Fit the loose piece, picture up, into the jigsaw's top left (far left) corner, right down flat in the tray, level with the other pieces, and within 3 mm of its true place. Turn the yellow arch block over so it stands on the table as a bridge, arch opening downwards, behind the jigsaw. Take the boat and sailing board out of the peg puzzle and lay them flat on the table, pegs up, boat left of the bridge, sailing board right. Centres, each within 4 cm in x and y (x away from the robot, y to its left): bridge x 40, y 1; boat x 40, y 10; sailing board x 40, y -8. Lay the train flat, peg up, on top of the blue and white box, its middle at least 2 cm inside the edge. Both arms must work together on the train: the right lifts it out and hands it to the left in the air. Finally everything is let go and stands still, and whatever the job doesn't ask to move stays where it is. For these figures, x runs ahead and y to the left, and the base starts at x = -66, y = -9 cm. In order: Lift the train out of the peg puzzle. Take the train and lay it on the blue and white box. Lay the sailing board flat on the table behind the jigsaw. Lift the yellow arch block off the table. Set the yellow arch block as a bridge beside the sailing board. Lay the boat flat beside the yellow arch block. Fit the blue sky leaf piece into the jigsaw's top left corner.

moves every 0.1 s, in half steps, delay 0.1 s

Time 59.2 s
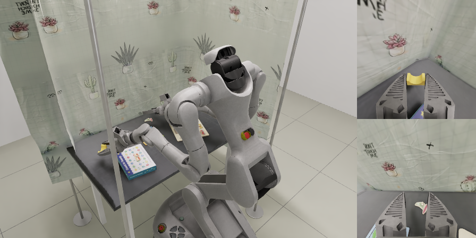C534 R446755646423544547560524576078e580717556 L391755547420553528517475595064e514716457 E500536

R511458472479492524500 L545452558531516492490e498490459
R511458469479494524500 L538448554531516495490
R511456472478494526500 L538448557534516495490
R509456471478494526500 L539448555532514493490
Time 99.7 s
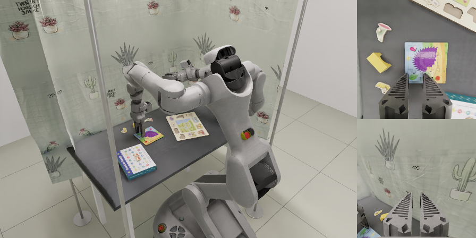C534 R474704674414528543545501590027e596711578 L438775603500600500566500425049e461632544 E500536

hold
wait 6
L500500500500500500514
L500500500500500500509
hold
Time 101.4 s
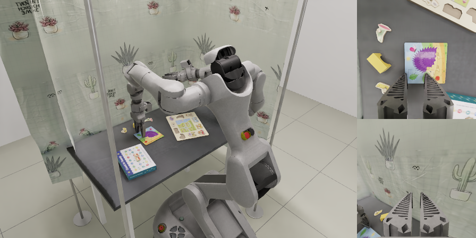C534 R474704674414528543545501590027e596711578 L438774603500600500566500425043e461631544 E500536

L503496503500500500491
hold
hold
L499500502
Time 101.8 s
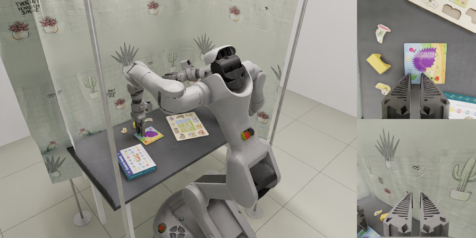C534 R474704674414528543545501590027e596711578 L439774603500600500566499425033e461631544 E500536

L499502502
L499504502
L502506501
L503506500
L501506498
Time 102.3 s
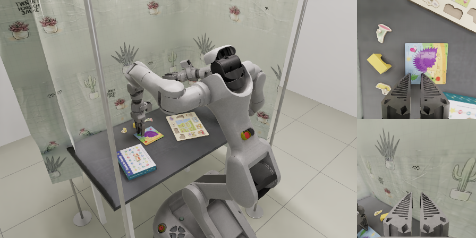C534 R474704674414528543545501590027e596711578 L439775603500600500566500425033e461632544 E500536

hold
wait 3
L500486500
L500470500
L490436478501498498540
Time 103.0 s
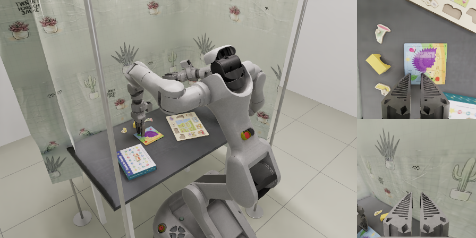C534 R474704674414528543545501590027e596711578 L439773603500600500565500424033e460628542 E500536

L481408452501498498540
L472392444502498501529
L472390444502496501511
L482432469502496501505
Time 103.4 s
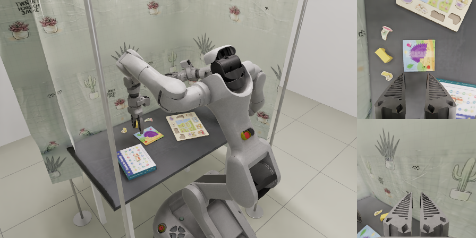C534 R474704674414528543545501589027e596711578 L436758594501600500565499424076e454614536 E500536

L491472492
L500496497
L501498496
L501498496
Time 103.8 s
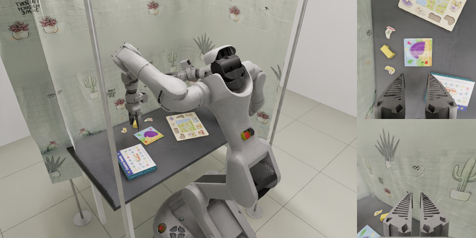C534 R474704673414528543545501590027e596711578 L434752592500600500565500424079e453607532 E500536

hold
hold
hold
hold
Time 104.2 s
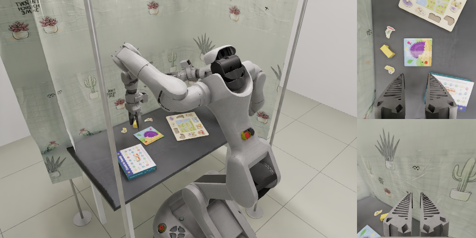C534 R474704673414528543545501590027e596711578 L434752591500600500566500425079e453607532 E500536

hold
hold
hold
hold
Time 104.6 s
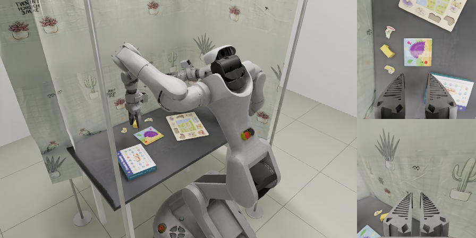C534 R474704673414528543545501590027e596711578 L434752591500600500566500425079e453607532 E500536

hold
hold
hold
hold
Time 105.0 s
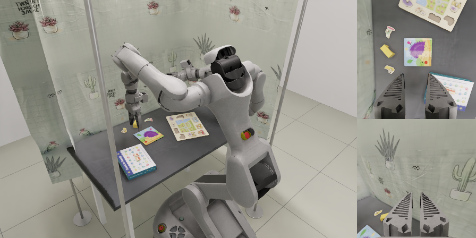C534 R474704673414528543545501590027e596711578 L434752591500600500566500425079e453607532 E500536

hold
hold
hold
hold
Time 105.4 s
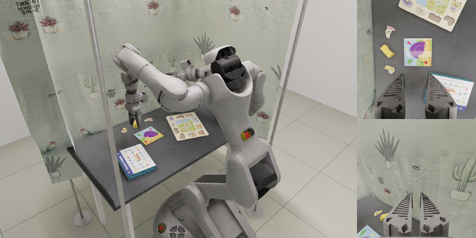C534 R474704673414528543545501590027e596711578 L434752591500600500566500425079e453607532 E500536

done
